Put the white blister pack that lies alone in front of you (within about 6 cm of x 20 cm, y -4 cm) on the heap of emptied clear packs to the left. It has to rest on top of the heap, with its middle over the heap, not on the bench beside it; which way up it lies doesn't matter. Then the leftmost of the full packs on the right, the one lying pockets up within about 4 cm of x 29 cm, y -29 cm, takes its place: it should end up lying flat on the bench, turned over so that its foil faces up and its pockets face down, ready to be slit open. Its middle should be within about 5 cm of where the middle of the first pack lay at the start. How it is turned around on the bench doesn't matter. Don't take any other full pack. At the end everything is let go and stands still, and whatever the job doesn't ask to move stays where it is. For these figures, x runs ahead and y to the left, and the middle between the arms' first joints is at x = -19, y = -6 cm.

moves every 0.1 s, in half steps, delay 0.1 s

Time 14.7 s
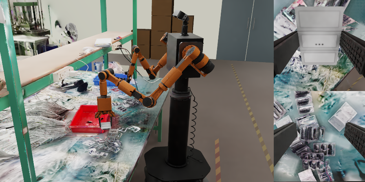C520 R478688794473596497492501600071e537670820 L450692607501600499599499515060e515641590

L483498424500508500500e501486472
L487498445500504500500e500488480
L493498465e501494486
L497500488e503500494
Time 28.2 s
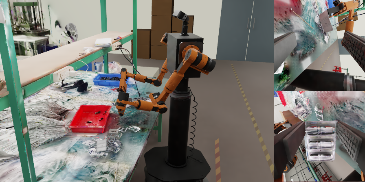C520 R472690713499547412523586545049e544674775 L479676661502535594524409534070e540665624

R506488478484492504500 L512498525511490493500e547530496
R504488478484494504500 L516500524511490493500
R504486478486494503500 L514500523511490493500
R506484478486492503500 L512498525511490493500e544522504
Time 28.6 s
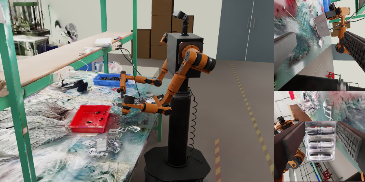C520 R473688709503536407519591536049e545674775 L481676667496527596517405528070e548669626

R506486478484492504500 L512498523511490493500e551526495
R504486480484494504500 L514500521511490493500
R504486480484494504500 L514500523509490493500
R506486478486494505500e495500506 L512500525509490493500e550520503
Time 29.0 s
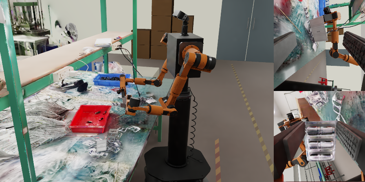C520 R475685704507524403514596525049e544673774 L484675672489520597510403521070e557673629

R506486478486494503500e493500507 L512500525511490493500e555524491
R506486478484492504500 L514500523511490493500
R501492488492496503500 L509502511507494495500
R501492490492496501500 L507500513504496496500e536514481
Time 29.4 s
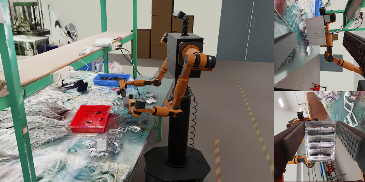C520 R476683700511515402510598516049e543673774 L486675676484514598503401515070e567676630

R503490486488494503500 L508498517507492495500e548518476
R503492488492496501500 L509502513507494495500
R503492488492496501500 L505504513504496496500
R503492486490496503500 L505500514504494496500e532510483
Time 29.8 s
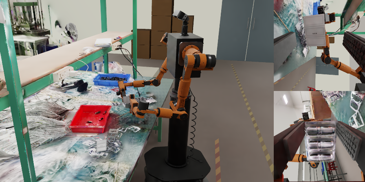C520 R477681698514509401508599510049e541672773 L487675679480511597500401511070e573678628

R503492486490496503500 L505500514504496496500e537514469
R503494492494498501500 L503502508
R503494494496498502500 L501502508
R503494492494496501500e493500509 L499502510e517508469
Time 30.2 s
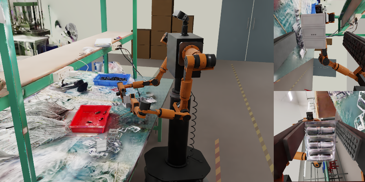C520 R477680695516503401506600504049e540672772 L487674681478509597498400509070e577680625

R501494490494496501500e491500511 L497502510e518510456
R501496492494498501500 L501504510500498500500
R501496494494498501500 L499502508
R500496496 L500500504e507504469
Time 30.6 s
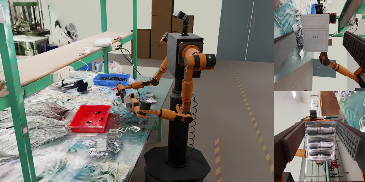C520 R478679694518499402505600500049e539671773 L487675683477509597498400508070e579680621

R500496496 L500500504e506504458
R502496496496498502500 L501502506
R502498496 L499502506
R500498496498498500500 L497502506
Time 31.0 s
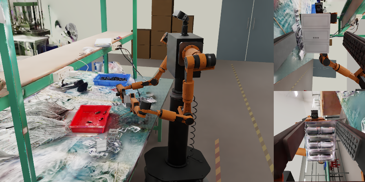C520 R478678693520497402504600497049e537671773 L487674685477509597498400508070e581681616

R500496496498498502500 L499500506e503502472
R500496496496500502500 L500500504e503502464
L500504504
R500498496498498500500
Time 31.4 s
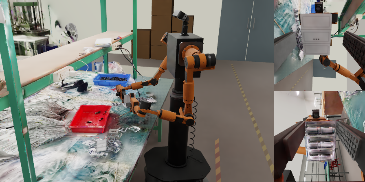C520 R478677692520495402504600496049e537670773 L486675686477509597498400508070e581681613

R500498496 L500500504
R500498498498500502500 L500500504
R502498498496500502500 L500502504e500500478
R500498496e495502510 L500500504e500500476
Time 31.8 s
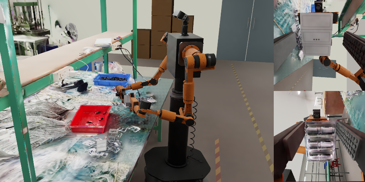C520 R478677691521493402503600493049e536670773 L486674687477508597498400508070e581681612

R500498496498498500500e493500511 L500502504
R502498496 L500502504
R500498498498498502500 L500500504
hold
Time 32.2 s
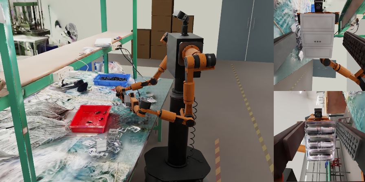C520 R479676690522491403503600492049e535670773 L486675688477509597498400508070e581681610

Le499500490
Le499500488
hold
hold
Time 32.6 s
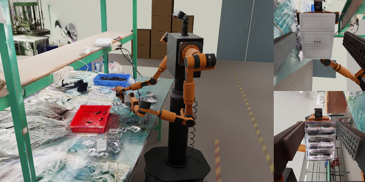C520 R479676690523491403503600491049e535670773 L486675688477509597498400508070e581681610

hold
L502502504
L503504508500500502500
L503506514500498504500
L500506520
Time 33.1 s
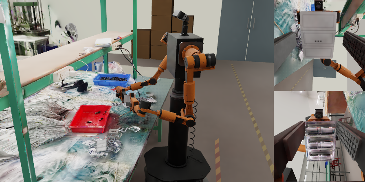C520 R479676690523491403503600491049e535670773 L486676689476509597499400509070e582681610

L498504520e502500496
L496500518e497500490
L499502514
L497502510
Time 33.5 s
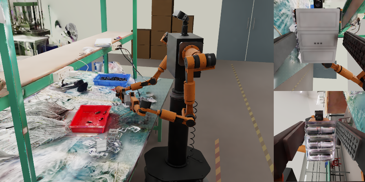C520 R479676690523491403503600491049e535670773 L486676693476508597500400508070e582682611

L498500504500500502495
L500500502500500502495
L500500500500500500495
L500500500500500500493
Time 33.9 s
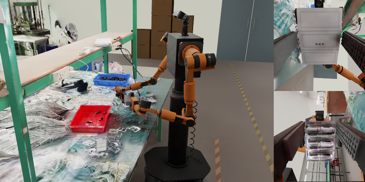C520 R479676690523491403503600491049e535670773 L486676694476508597500400509066e582682611

L500500500500500500493
L500500500500500500493
L500500500500500500493
L500500500500500500495
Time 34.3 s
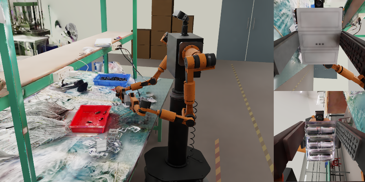C520 R479676690523491403503600491049e535670774 L486676694476508597500400509060e582682611

L500500500500500500495
R500500500500500500523 L500500500500500500507
R500500502500500500523
R500500502500500500518 Le499500486
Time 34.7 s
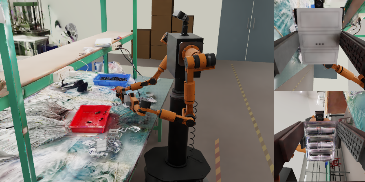C520 R479676690523491403503600491060e535670774 L486676694476508597500400509060e582682611

R500500500500500500506 Le499500486
R498500504 L500500498
R497500508 L500500496
R496502518 L501502494496502502500
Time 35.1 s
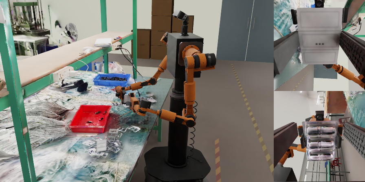C520 R478676691523491403503600491070e534670774 L486676694476508597500400509060e581681609

R494502524 L503504492494504501500
R494502526 L503514494486510505500
R494502526 L502522498477514510500
R496498526506502501500 L498524500473516512500
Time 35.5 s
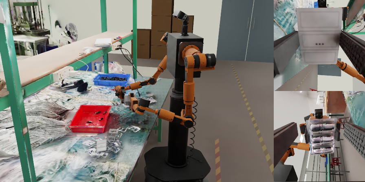C520 R477677696523491403503600491070e534670777 L486679693482517597505402519060e576681606

R496494524510502501500 L498526500471518511500
R498492522516502503500 L498526498471520511500
R500488522520504504500 L500526498471520511500
R500488522520504506500 L500526498471518511500
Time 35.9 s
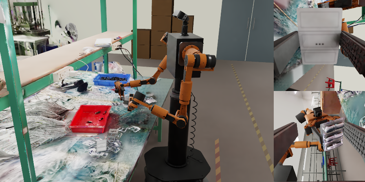C520 R476674701520502402500600502070e534671779 L487685693493537592517409538060e564677600

R500488522520502506500 L498528500471518511500
R500488522522502504500 L498528500471520511500
R498488522522504504500 L498526498471520511500
R498486522520504506500 L498526498471518511500
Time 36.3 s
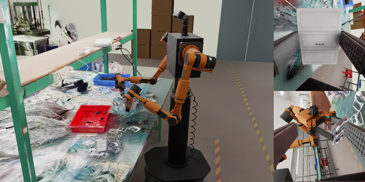C520 R476671706518518403498598518070e535672781 L487691693502557582531421554060e551673599

R500486524520502506500 L498526498471518511500
R498486524522502506500 L500528498471520509500
R498488522522504504500 L500528500471520509500
R498488522520504504500 L500526500471518511500
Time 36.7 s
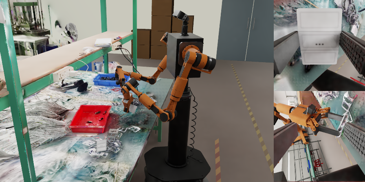C520 R476669710516532406496595532070e534671783 L487697692508572569543436563060e541668600

R498488522520502506500 L500526498471518511500
R499490516514502503500 L498528498471520511500
R499492510510502503500 L498528498471520511500
R501496506 L498526498473520512500
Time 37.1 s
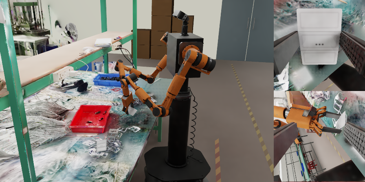C520 R476667714513544411494590544070e530670785 L487704692510588547559457569060e531661605

R500500502 L498526498473520512500
L498528498471518511500
L500528498471520511500
L500528498471520511500e491488555
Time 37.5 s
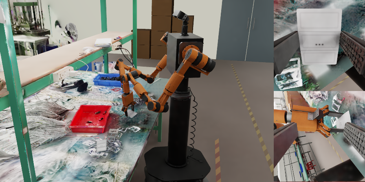C520 R476667714512545412494589544070e530670785 L487710692507596525572477566060e525656613

L498528498471520511500e498494564
L498528500473518510500
L500528498475516508500
L500528498485510507500e515508536
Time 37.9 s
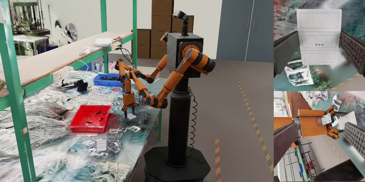C520 R476667714512545412494589545070e530670785 L487715691503600506580494560060e523654623

L500530500494506503500e528520527
L502520500
L502518498
L500522498
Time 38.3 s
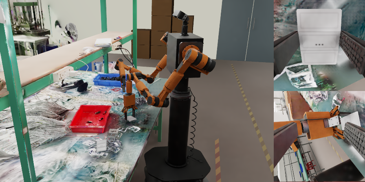C520 R476667714512545412494589545070e530670785 L486719691501600501582499557060e527656629

L500518498e521516512
L500516498e523518514
L502520498
L500514498
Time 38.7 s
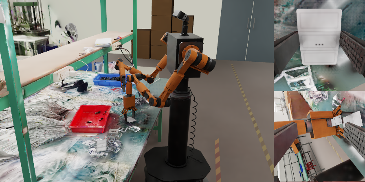C520 R476667714512545412494589545070e530670785 L486722691501600500583499556060e529658630

L500510498500500500514
L500510500500500500512
L500508498500500502510e510506505
L500504496e510506505
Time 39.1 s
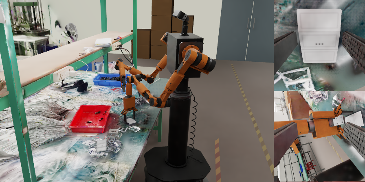C520 R476667714512545412494589545070e530670785 L486724691500600500582500557070e530659631

L502504500
L500504500
L500500498
L500494498
L500490500
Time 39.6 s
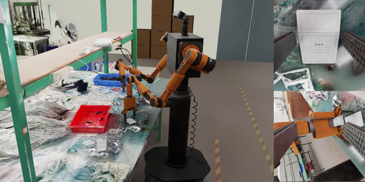C520 R476667714512545412494589545070e530670785 L486723692500600501582500557070e531659631

L500490500
L500490500
L500492500
L500494500
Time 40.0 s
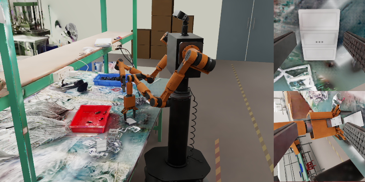C520 R476667714512545412494589545070e530670785 L486721691500600500582500557070e530659631

L500494500
L500494500
L500494500
L500496500
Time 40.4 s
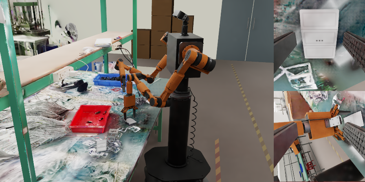C520 R476667714512545412494589545070e530670785 L486720691500600500582500557070e530659631

L500496500
hold
L500496500
L500496500
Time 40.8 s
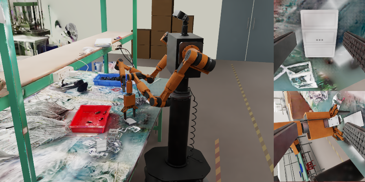C520 R476667714512545412494589545070e530670785 L486719691500600500582500557070e530658631

L500496500
hold
L500498500
L500498500
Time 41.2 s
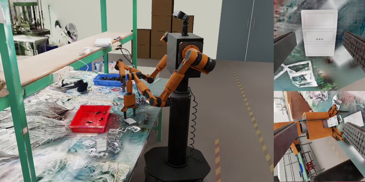C520 R476667714512545412494589545070e530670785 L486718691500600500582500557070e529658632

L500496500
hold
L500498500
hold
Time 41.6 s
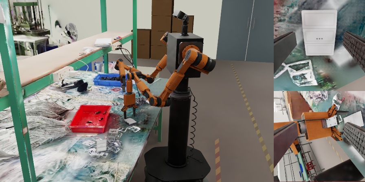C520 R476667714512545412494589545070e530670785 L486717691500600500582500557070e529658631

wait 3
L499488492500496498500e494496495
L501456472500484498500e488492483
L503424450500472500500e481490470
L506410436500470500500e477488464
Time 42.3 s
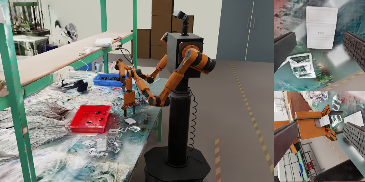C520 R476667714512545412494589545070e530670785 L487708686501600501575499566070e527656629

L508418438498474500500e479486468
L506448458498484502500e486490479
L502480482e495498489
L500496496
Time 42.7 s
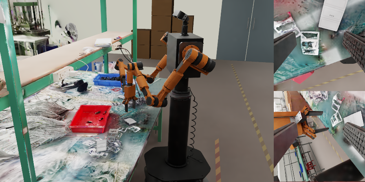C520 R476667714512545412494589545070e530670785 L488695677500600500566500575070e524655624

hold
hold
hold
hold
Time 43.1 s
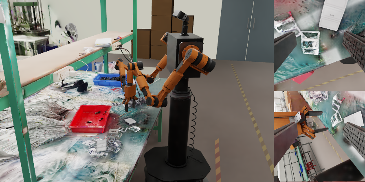C520 R476667714512545412494589545070e530670785 L488695677500600500566500575070e524655624

hold
hold
hold
hold
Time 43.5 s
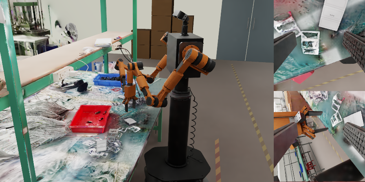C520 R476667714512545412494589545070e530670785 L488695677500600500566500575070e524655624

hold
hold
hold
hold
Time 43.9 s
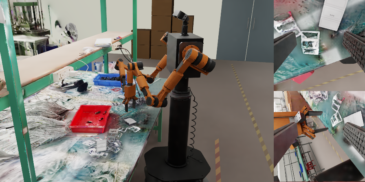C520 R476667714512545412494589545070e530670785 L488695677500600500566500575070e524655624

done
